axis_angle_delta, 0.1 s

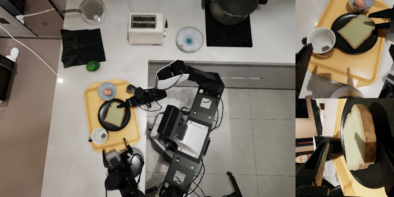R 425 -2 71, 72 57 -39, -23 -34 -91, 62. L 345 184 247, 70 -51 -50, -59 -81 0, 101. Camera 237 52 1011, 7 -16 -98, -92 -40 0

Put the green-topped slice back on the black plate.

right position: -2.2 -1.8 2.1; rotation: 0.63 -0.72 -0.29 0.6; gripper: 6.2
left position: 0.0 0.0 0.0; gripper: 10.1
